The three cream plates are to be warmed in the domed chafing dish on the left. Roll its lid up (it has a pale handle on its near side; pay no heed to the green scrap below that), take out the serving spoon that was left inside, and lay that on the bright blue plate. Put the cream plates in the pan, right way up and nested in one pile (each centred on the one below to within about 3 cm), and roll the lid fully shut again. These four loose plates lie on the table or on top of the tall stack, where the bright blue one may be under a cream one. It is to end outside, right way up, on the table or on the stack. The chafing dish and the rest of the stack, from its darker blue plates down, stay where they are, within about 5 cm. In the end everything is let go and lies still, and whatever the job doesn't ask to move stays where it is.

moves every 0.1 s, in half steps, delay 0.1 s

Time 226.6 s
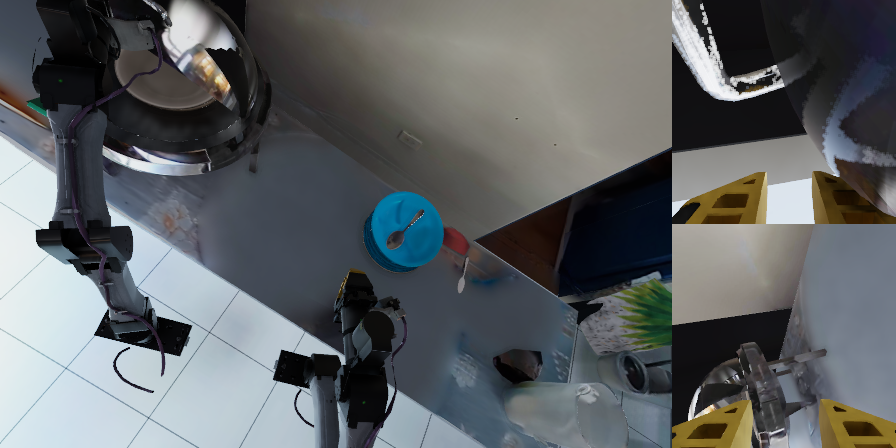C562 R557674295506538592497592462029 L420633408482518597500598482018

L496446495519500506500
L496450493518500504500
L497458492514500504500
L497466492511500502500
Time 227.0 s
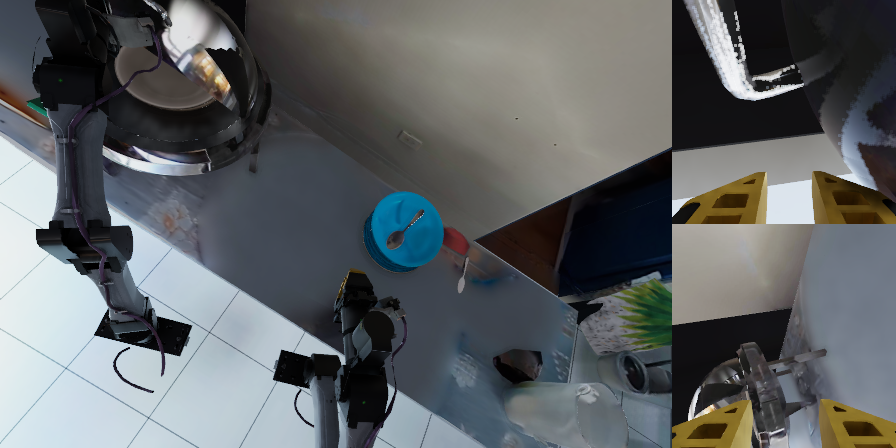C562 R557674295506538592497592462029 L420629408482512598498599487018

L499474492507500502500
L499482492
L500490494
L501498496
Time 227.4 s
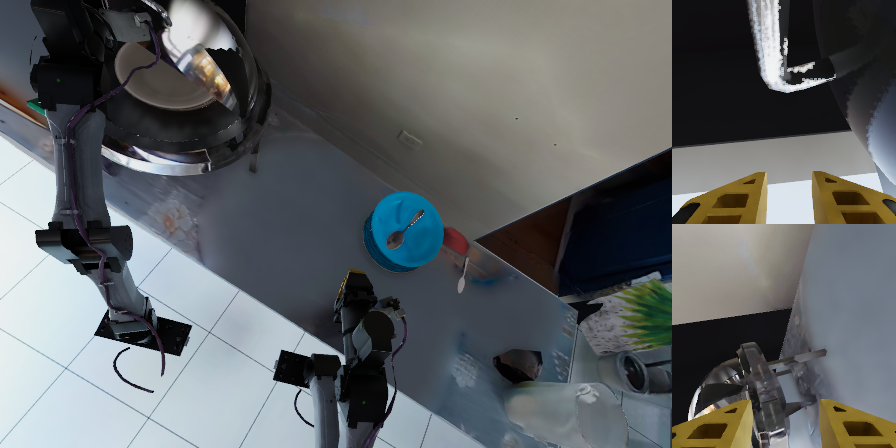C562 R557674295506538592497592462029 L419626408481509598497600490018

L503500497
L503500497
L503500497
L503500497
L503500497
L503500497
L522500503501504497518
L543500508501508497518
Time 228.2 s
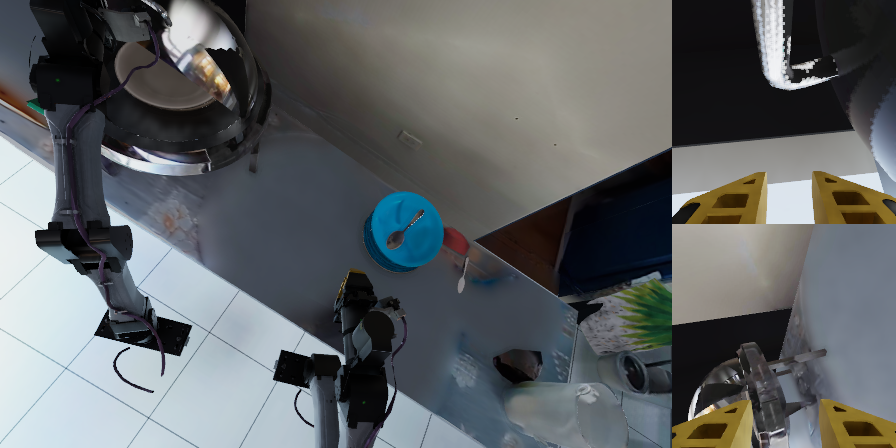C562 R557674295506538592497592462029 L419626408481509598497600490027

L561500513503512497510
L574500517503514497500
L558500514503512497500
L549502515505510496500
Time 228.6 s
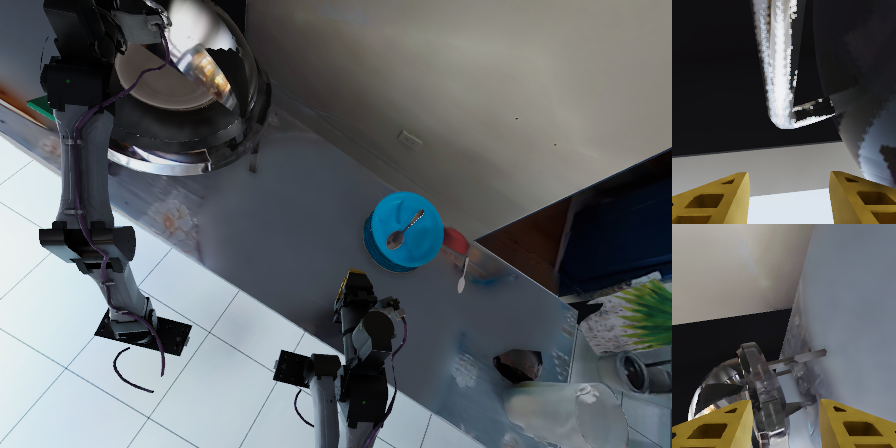C562 R557674295506538592497592462029 L426626409486509599497600491036

L544502517505508496500
L546506518505508496500
L540510518501506496500
L534516518501506496500
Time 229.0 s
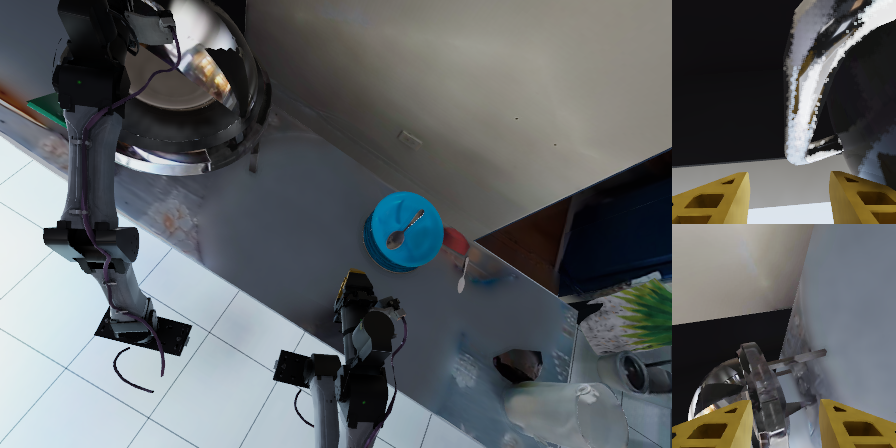C562 R557674295506538592497592462029 L432624409490506599496600494036

L527518518499504496500
L528518520499504496500
L532520521498506494500
L531520523498504494500
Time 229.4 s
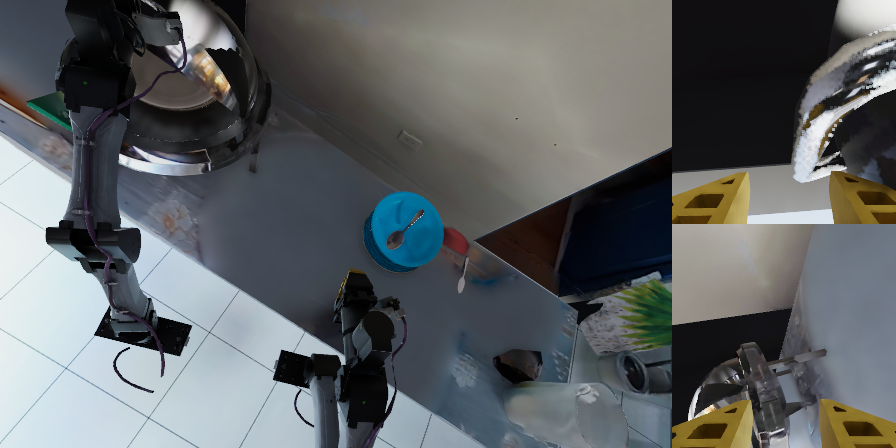C562 R557674295506538592497592462029 L435624410492505600496600495036

L529520524498504494500
L527520524500504494500
L520520523500502494500
L515520520
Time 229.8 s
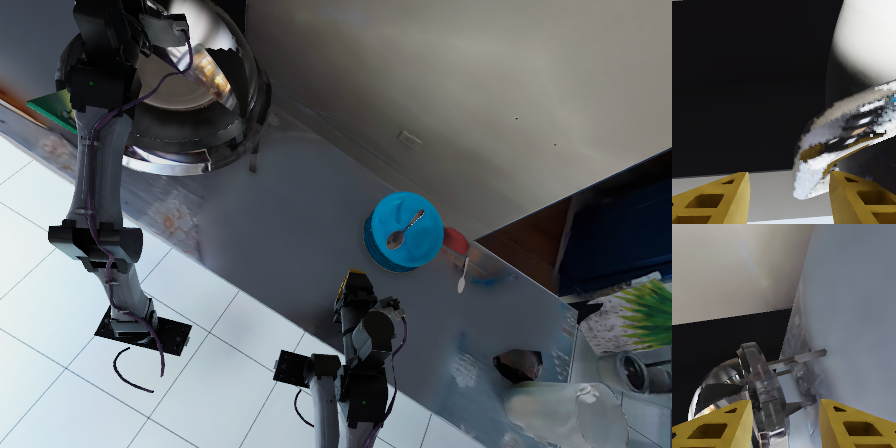C562 R557674295506538592497592462029 L438624410495504600496600496036

L512522521
L512526521496500495500
L512526521496502495500
L512526521496502495500
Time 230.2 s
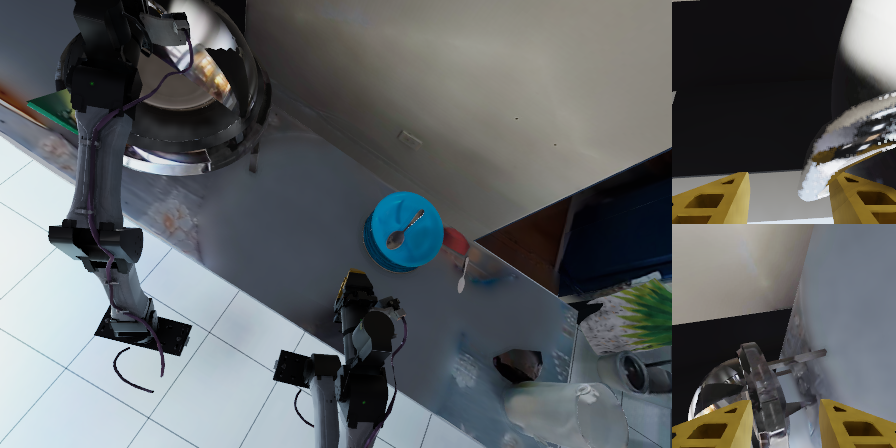C562 R557674295506538592497592462029 L438623410495503600496600496036

L511524519
L507520514
L503512508
L499510504
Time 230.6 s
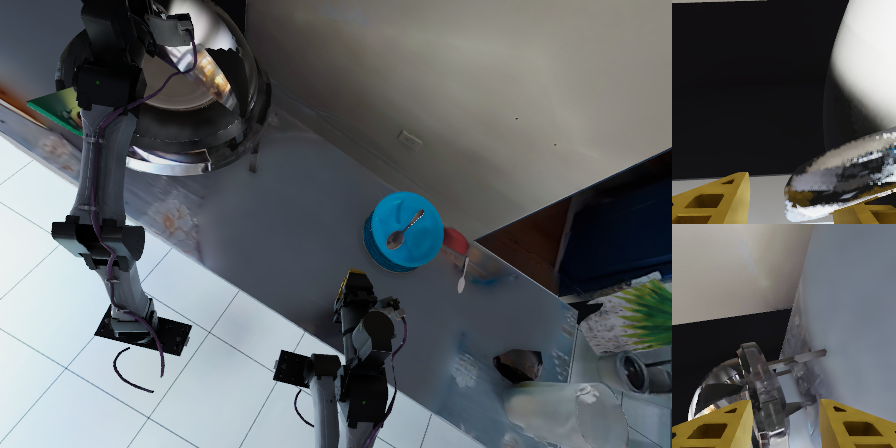C562 R557674295506538592497592462029 L440625412496504600498600496036

L499510503
L499510503
L499510503
L499510503
L499510503
L499510503
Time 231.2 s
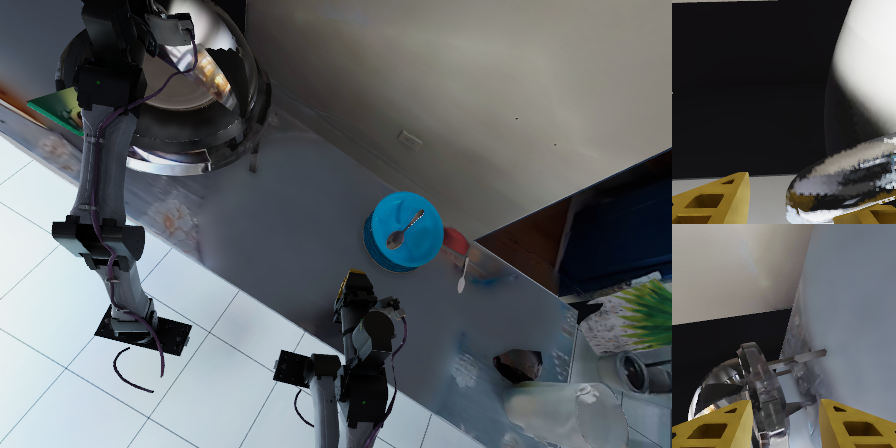C562 R557674295506538592497592462029 L440625412496503600499600496036

L499510503
L499510503
L499510503
L499510503
L499510503
L498510501
L498510501
L498512501496498501472
L500514500494498502472
L499504498496500501486
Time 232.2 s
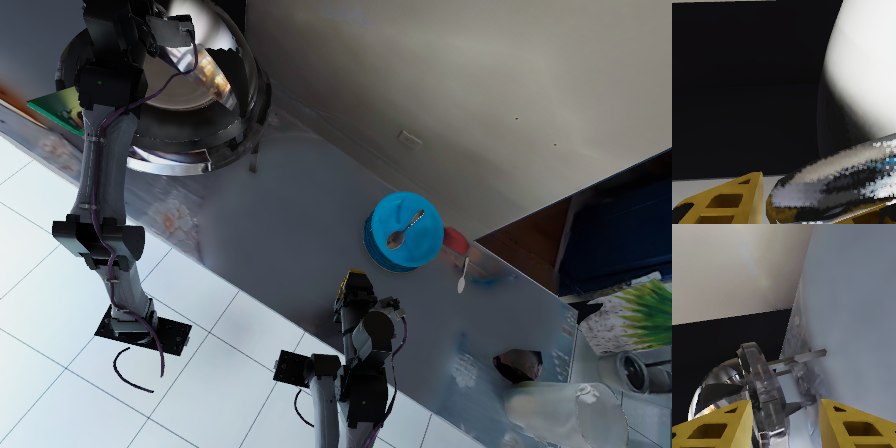C562 R557674295506538592497592462029 L440626413496503600499600496010

L501506496
L488512470489502504500
L474516443482502508500
L464526419482504508500
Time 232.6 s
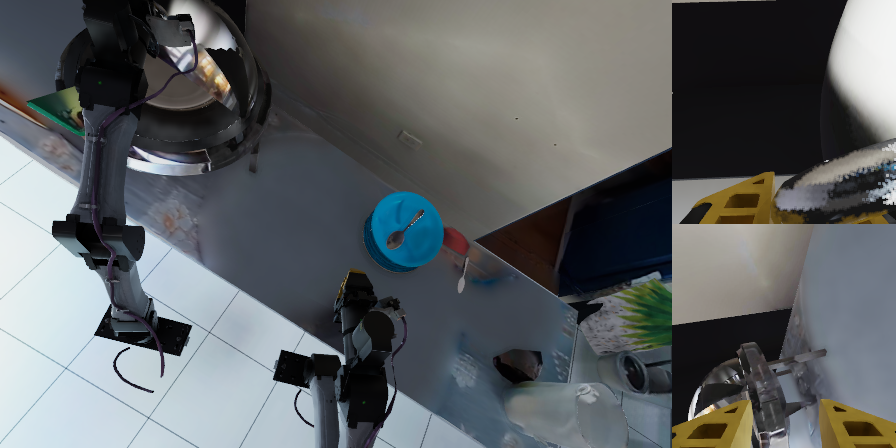C562 R557674295506538592497592462029 L439626413496502600498600498010

L459532398483508506500
L462532403483508506500
L466538408485508505500
L470542413487510505505
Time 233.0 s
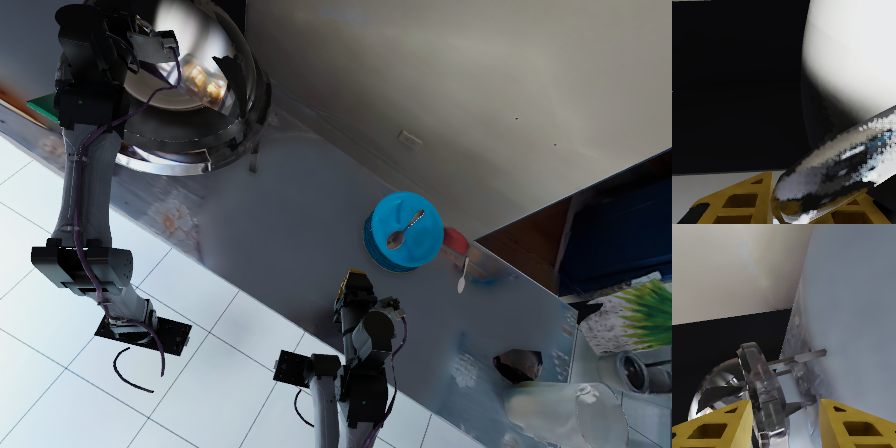C562 R557674295506538592497592462029 L433629402497503600498600496012

L471548409487510505500
L471556409486510503500
L474562412488512502500
L477564415490512501500
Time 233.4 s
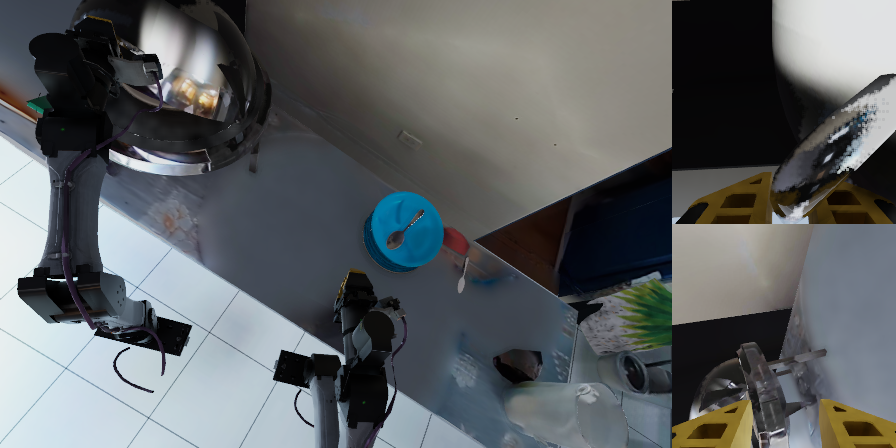C562 R557674295506538592497592462029 L427635390499503600498600497013

L480570418490514501500
L484574423490514501500
L489572430490516501500
L492576435490516501500
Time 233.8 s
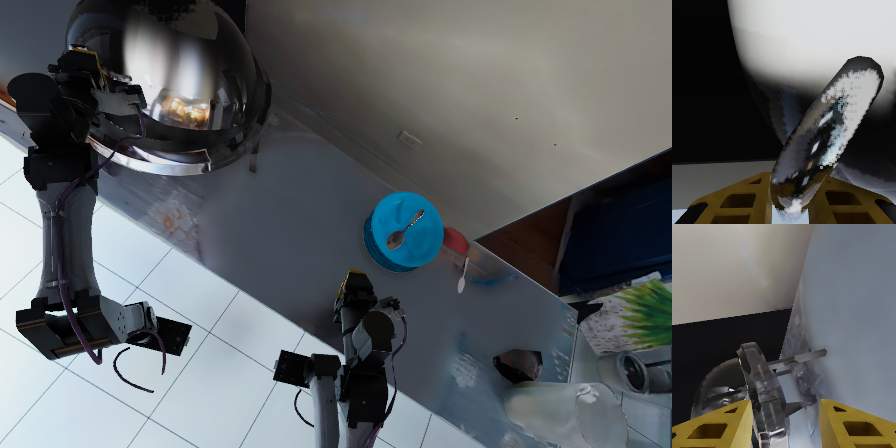C562 R557674295506538592497592462029 L420644380500503600497600497013

L496580438492518501500
L501570449494516500500
L506566456494516500500
L510558463496516499500
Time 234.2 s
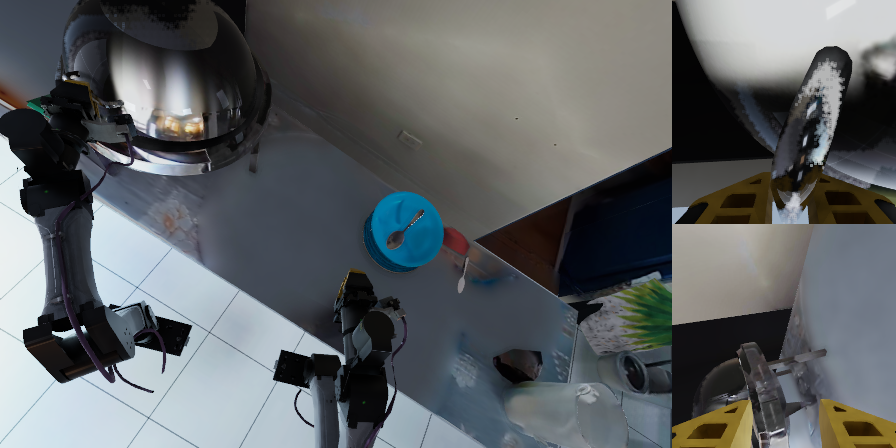C562 R557674295506538592497592462029 L417654373502504600497600496013

L512556466493516498500
L516550471495516498500
L517540475495516498500
L517534477495514498500
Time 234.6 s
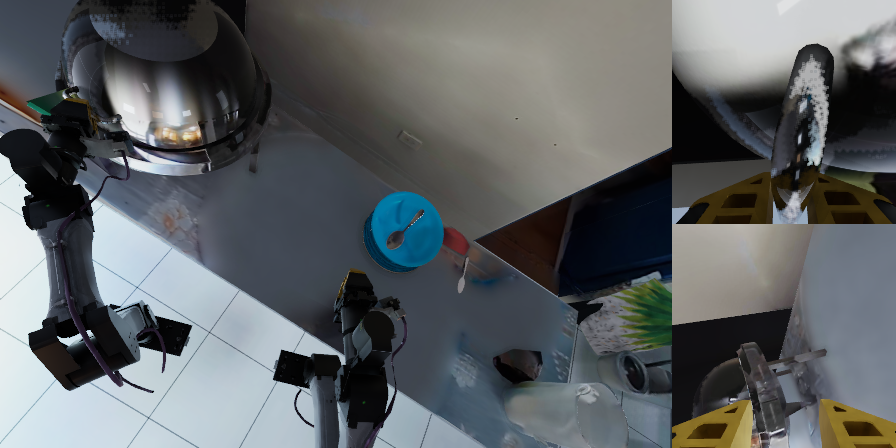C562 R557674295506538592497592462029 L415662370504504600497600496012

L520532478493516498500
L520538478491516499500
L519542476491516499500
L519546475489516499500
